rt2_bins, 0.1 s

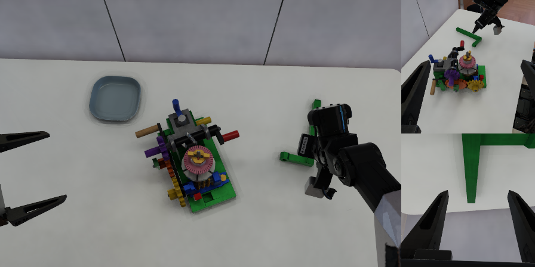R 380 -261 77, 46 -6 -89, 20 98 4, 63. L 213 224 401, 41 -88 -23, -91 -42 -1, 97. Camera 71 4 894, 38 1 -93, 3 -100 0

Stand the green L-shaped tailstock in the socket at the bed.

0 129 127 126 128 128 128 90 128 128 128 128 128 128 1
